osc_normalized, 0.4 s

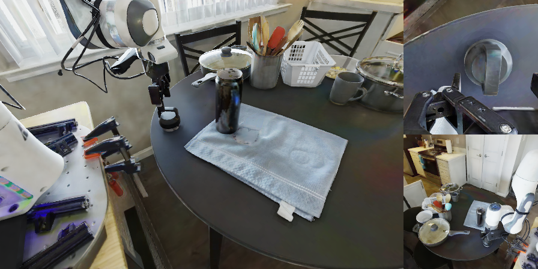R 371 154 103, 0 0 -100, 57 82 0, 85. Camera 226 -408 482, 32 65 -69, 87 -49 -5

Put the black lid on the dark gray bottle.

[0.017, -0.014, -0.086, 0.002, 0.006, -0.024, -0.21]
